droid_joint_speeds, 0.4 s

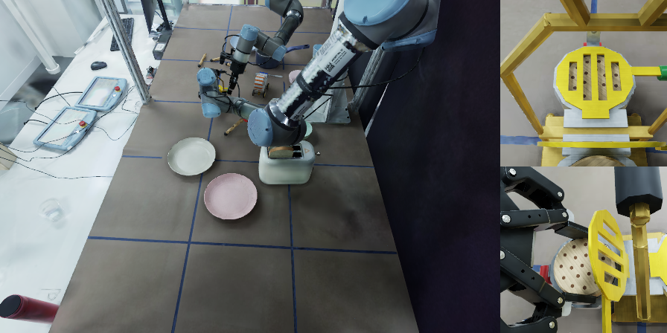R joints 29 -45 85 -69 95 72, 510 14 107, 33 25 -91, 5 -97 -25, 16. L joints -43 -139 -55 -150 -128 8, 590 43 69, 3 -52 -85, -100 -5 0, 62. Camera 371 1121 1008, 1 -57 -82, -100 -4 1

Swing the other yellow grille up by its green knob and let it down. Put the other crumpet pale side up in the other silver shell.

[0.00, 0.00, 0.00, 0.00, 0.00, 0.00, 1.00, 0.00, 0.00, 0.00, 0.01, 0.00, 0.00, 0.08]
